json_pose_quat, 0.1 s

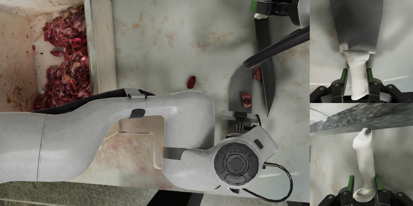R 644 -62 34, 29 65 -70, 13 -75 -65, 42. L 248 3 23, -22 3 -97, -8 -100 -1, 41. Camera 453 -14 841, -6 28 -96, -2 -96 -28
{"right": {"position": [0.644, -0.062, 0.034], "rotation": [0.354, -0.921, -0.009, -0.161], "gripper": 0.042}, "left": {"position": [0.248, 0.003, 0.023], "rotation": [0.009, -0.993, 0.040, 0.112], "gripper": 0.041}}

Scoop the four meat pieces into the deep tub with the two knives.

{"right": {"position": [0.639, -0.057, 0.039], "rotation": [0.355, -0.915, -0.004, -0.194], "gripper": 0.002}, "left": {"position": [0.249, 0.001, 0.021], "rotation": [0.007, -0.993, 0.042, 0.113], "gripper": 0.001}}
